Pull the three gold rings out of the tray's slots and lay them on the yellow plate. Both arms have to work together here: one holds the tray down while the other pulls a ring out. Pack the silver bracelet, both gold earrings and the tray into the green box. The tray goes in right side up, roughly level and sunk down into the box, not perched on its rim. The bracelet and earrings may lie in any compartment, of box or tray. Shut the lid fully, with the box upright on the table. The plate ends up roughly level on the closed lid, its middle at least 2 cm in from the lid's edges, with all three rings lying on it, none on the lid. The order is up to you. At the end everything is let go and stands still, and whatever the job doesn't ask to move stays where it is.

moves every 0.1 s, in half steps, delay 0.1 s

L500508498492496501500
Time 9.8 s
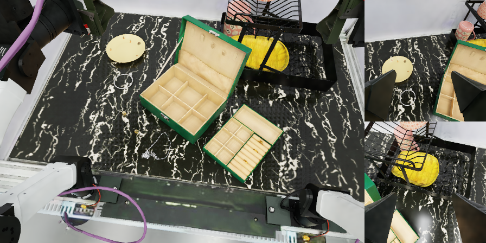C561 R584589360490534593599503510083 L451586371537512592593491464084

L499518494484492500500
L498548484462482502500
L495566474446472502500
L490588465428462502488
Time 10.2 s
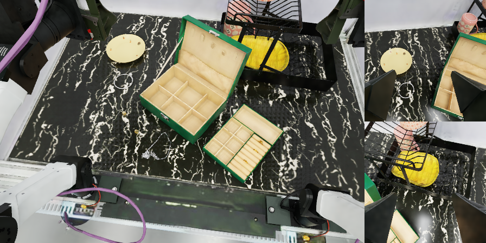C561 R584589360490534593599503510083 L452593369533525591594488469084

L483610458418454503488
L476628448410448506482
L473636443406446507490
L473636439406444507484
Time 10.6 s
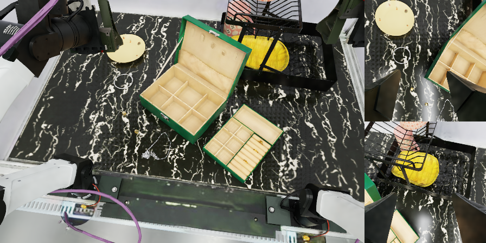C561 R584589360490534593599503510083 L453609366518559579598483490067

L475636436408444506490
L480636434412446506483
L487640435414448506489
L490636447430456504486
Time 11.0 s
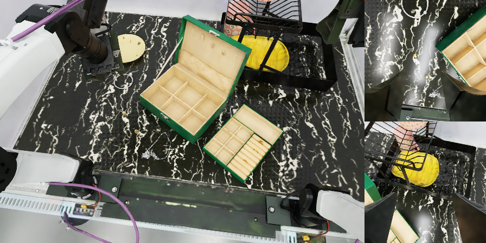C561 R584589360490534593599503510083 L451636358498592539597492524045

L491636453442464505492
L494620460462476502495
L498598480482484498500
L502564498498490496500
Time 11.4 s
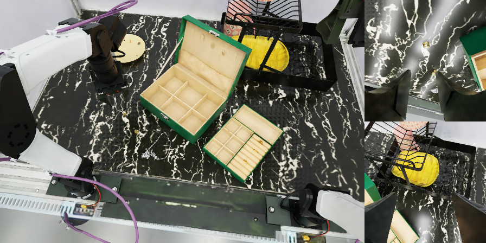C561 R584589360490534593599503510083 L450655351491599513593504536038

L503542508504492496500
L503520512504494496500
L503512508
L500506502
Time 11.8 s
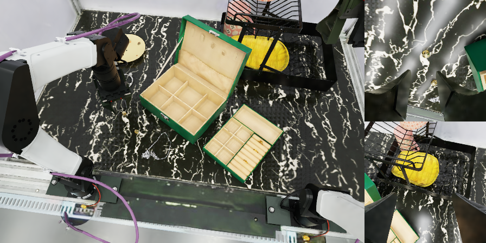C561 R584589360490534593599503510083 L450661352492599514592502538038

L498504496
L497504492
L497504492
L495504491
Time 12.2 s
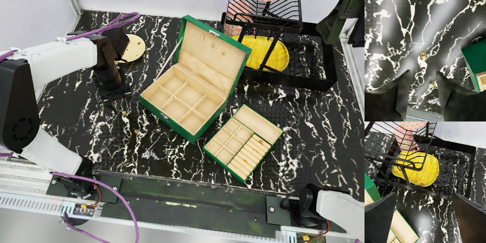C561 R584589360490534593599503510083 L450662352492599515592502539038

L495504491
L495504491
L497504490
L497504490
L497504490
L497504492
L497502492
L497502492
L497502492
L497502492
L497502492
L497502492
L497502492
L497502492
L497502492
L497502494
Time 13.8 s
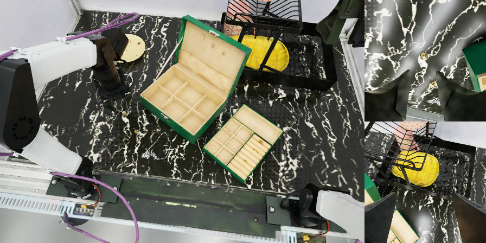C561 R584589360490534593599503510083 L450662352492599514592502540038

L498500496
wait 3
L500512502
L501524508
L501534510
L504538514
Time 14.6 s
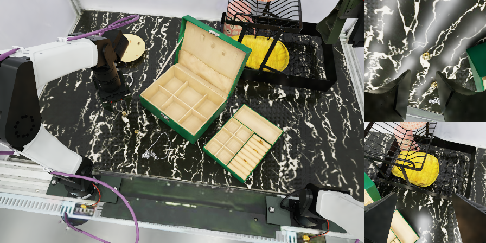C561 R584589360490534593599503510083 L450664351492599511592503540038

L504530516506502499500
L504524518508502499500
L506518517508502499500
L504516516508502499500
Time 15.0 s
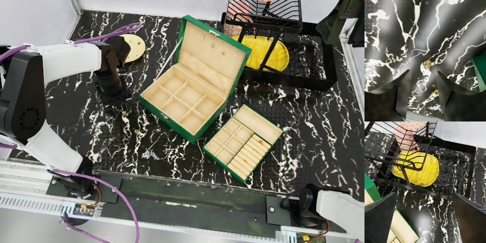C561 R584589360490534593599503510083 L449669351491599510592504540038

L504512514508502499500
L504512514508502499500
L504508514506502499500
L504508514506502499500
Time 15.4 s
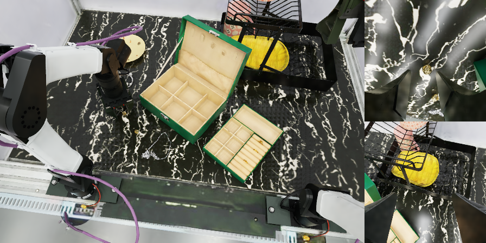C561 R584589360490534593599503510083 L450671351491599511592504540038

L503506512
L503504512
L503502510
L503502510
L503502510
L503502510
L503502510
L503502510
L503500512
L503498512
L501498512506502499492
L502498514506502499492
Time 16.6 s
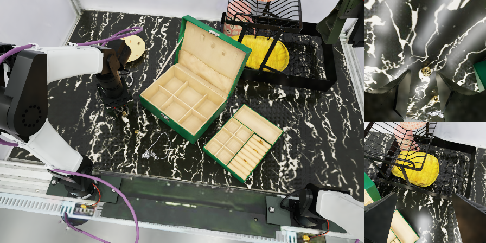C561 R584589360490534593599503510083 L450672352492599511592503540038

L501498512506502499490
L501498512504502500495
L501498512
L501498512
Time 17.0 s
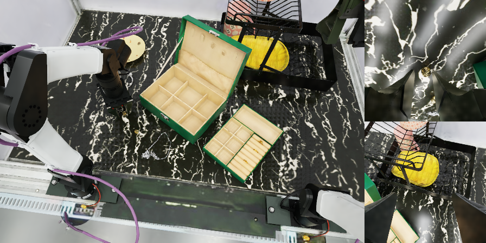C561 R584589360490534593599503510083 L450672352492599511592503540027

L501498512
L501498512
L501498512
L501500512
L501500512506502499473
L501500512504500500473
L501500508504500502483
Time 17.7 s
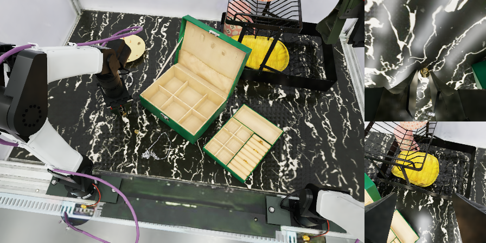C561 R584589360490534593599503510083 L450672352493599512592502540014

L498498504502500502491
L498500504502500502491
L498500504502500502491
L498500504
L498500504
L498500504
L498500504
L498500504
L498500504
L498498504
L498500504
L498482504
L498464504
L505422506503494506491
L513382505503490508491
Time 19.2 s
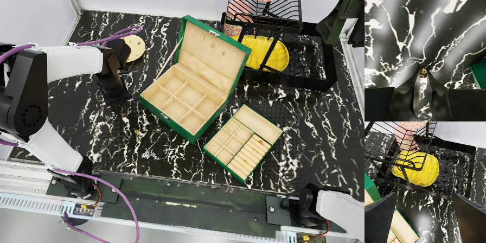C561 R584589360490534593599503510083 L450671353492599512592503540010

L542360511506476515491
L565358505507466525491
L589394506504454538491
L596434509503444548491
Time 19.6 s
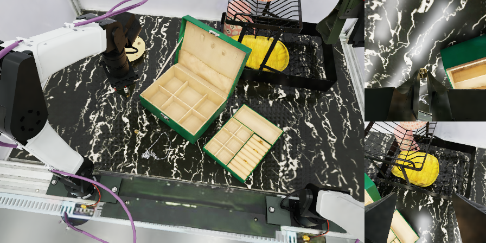C561 R584589360490534593599503510083 L459652360486597520589504546010

L582490511504438554491
L566520511510436555491
L528542501513448545491
L502550496514460533491
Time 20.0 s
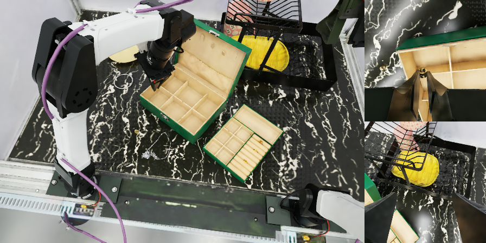C561 R584589360490534593599503510083 L480654365460590518573520565010

L479556490510472521491
L475564491508482513491
L481560490503490512491
L487552491501494508491
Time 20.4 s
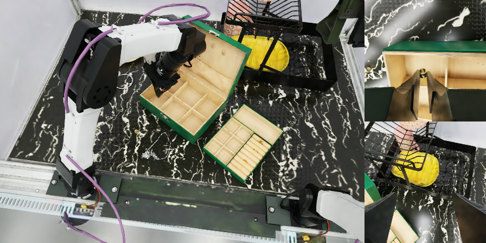C561 R584589360490534593599503510083 L478664365452586516564522573010

L491526495503496506504
L489508493501498506500
L489498489501498506500
L487496487499498508500
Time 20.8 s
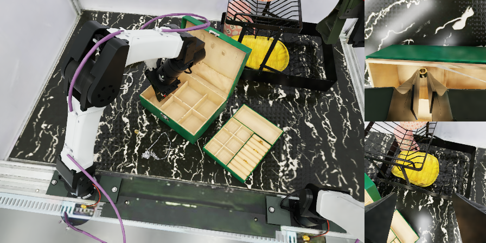C561 R584589360490534593599503510083 L479668366453586517564520574010

L484494486497498508500
L484494484497500508514
L484494484495500509512
L484494482495500509509
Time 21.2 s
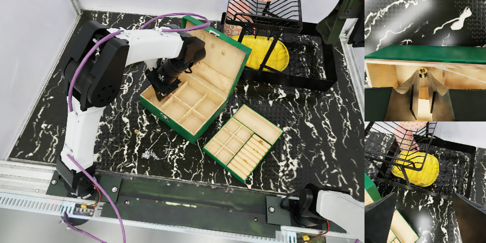C561 R584589360490534593599503510083 L479668366453586518564519575021

L484494482495500509500
L484494482495500509500
L484494482495500509500
L484494482495500509500
L482494482495500509500
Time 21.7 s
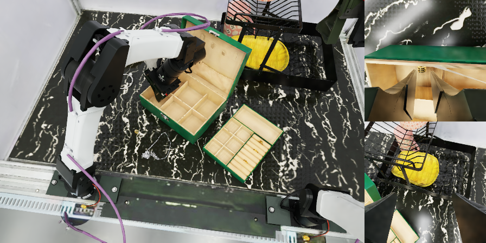C561 R584589360490534593599503510083 L479668366453586518564519575021

L484478486497498508500
L487460489499498506500
L493426495
L498394500
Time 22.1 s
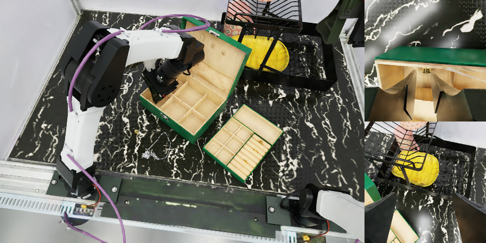C561 R584589360490534593599503510083 L476667364448584514562526574021

L497378492503502492505
L487378475502506486505
L462396430495512472508
L448416393489518459505
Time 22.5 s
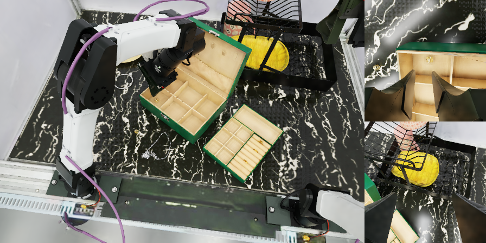C561 R584589360490534593599503510083 L476652363452586518564520574026

L434462363484522447507
L442494364485522439505
L466530393488522443507
L489552421488520449505
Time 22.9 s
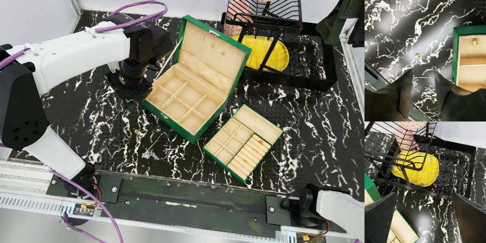C561 R584589360490534593599503510083 L460648339471595513572513568034

L514568464492518463500
L527576491497514472500
L533558508502510478500
L532544517504506481500
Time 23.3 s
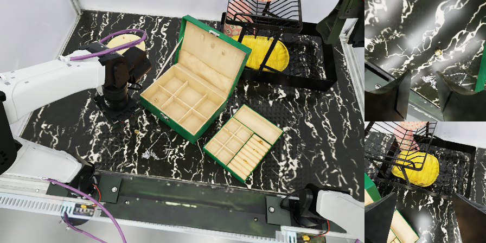C561 R584589360490534593599503510083 L458659332481598509577509563037

L528522517504504483500
L524510515504504485500
L521504510503502488500
L517502506501502490500
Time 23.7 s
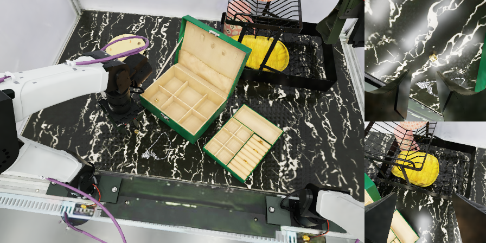C561 R584589360490534593599503510083 L459662334484598511578506563037

L514500502499502490500
L514500502499502490500
L514500502499502490500
L514500502499502492500
L514500502499502492500
L514500500499502492500
L514500502499502492500
L514500502499502492500
L514500500499502492500
L514500502499502492500
L514500500499502492500
L514500502499502492500
L514500502499502492500
L514500502499502492500
L514500500499502492500
L514500500499502492500
L512500501499502492500
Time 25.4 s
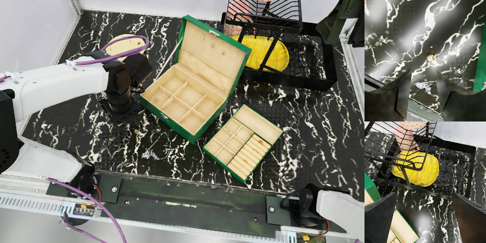C561 R584589360490534593599503510083 L460662334484598511578505563037

L512500501499502492500
L510500501499502492500
L510500501499502494500
L510500501499502494500
L508500501499502494500
L513512509499502494500
L516522514499502494500
L516532514499502494500
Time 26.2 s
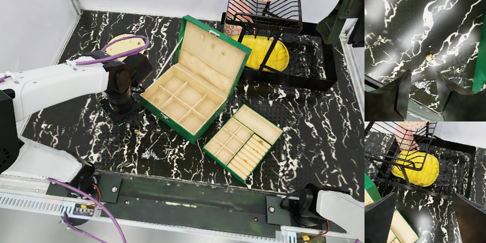C561 R584589360490534593599503510083 L460663335485598511578505563037

L513538513499502494500
L511532509501502492500
L511528509501500492500
L511520509501500492500
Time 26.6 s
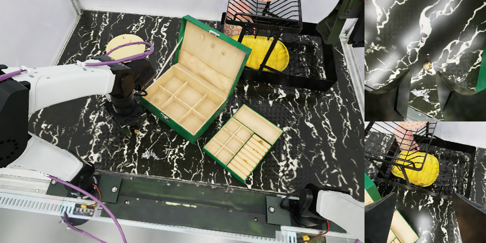C561 R584589360490534593599503510083 L460668335485598510578506562037

L513516509501500492500
L511514507501502492500
L511514505501502494500
L508512503499502494500
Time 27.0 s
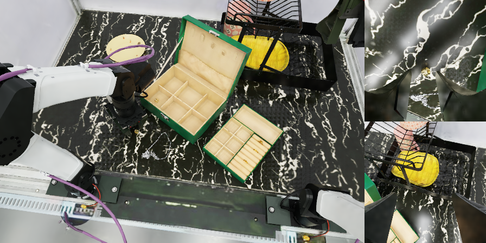C561 R584589360490534593599503510083 L461670336485598511578505562037

L510512503499500494500
L508508503499500494500
L508506501499500494500
L508504501499500494500
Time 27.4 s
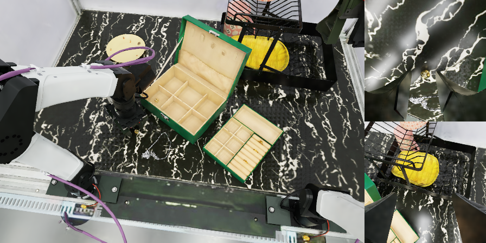C561 R584589360490534593599503510083 L461671336485598511578505562037

L508504501499500494500
L508504501499500494500
L508504501499500494500
L508504501499500494500
L508504501499500494500
L508504501499500494462
L508504501499500494462
L508504501499500494475
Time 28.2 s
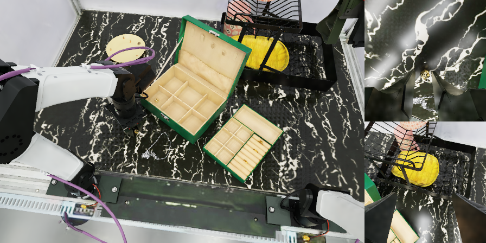C561 R584589360490534593599503510083 L461671336486598511578504562018

L508502501499500494490
L506502501500502496490
L506502501500502496490
L504502502
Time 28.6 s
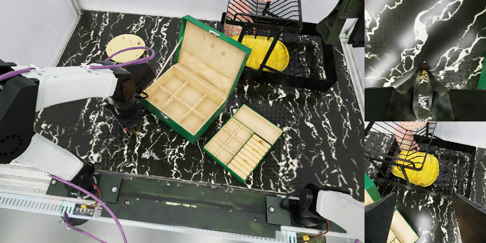C561 R584589360490534593599503510083 L461671336487598511578504562011

L504502500
L504502500
L504502500
L504502500
L504502500
L504502500
hold
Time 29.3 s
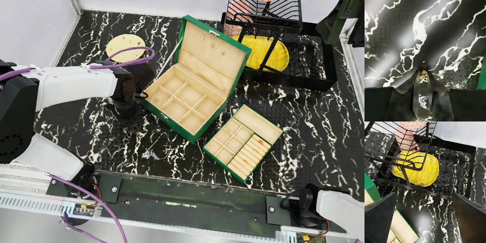C561 R584589360490534593599503510083 L462672336487599511578503562011

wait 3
L500484500
L500466500
L505426506500498504490
L508386513503496508490
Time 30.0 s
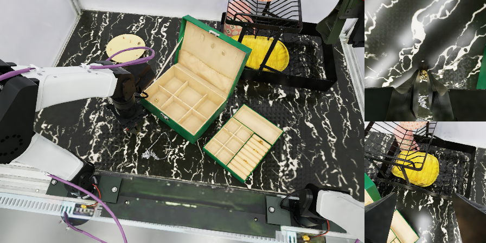C561 R584589360490534593599503510083 L462671335487599509579504562011

L528356549508490517490
L536352572511484529490
L541386592511480545490
L538426602510476557490
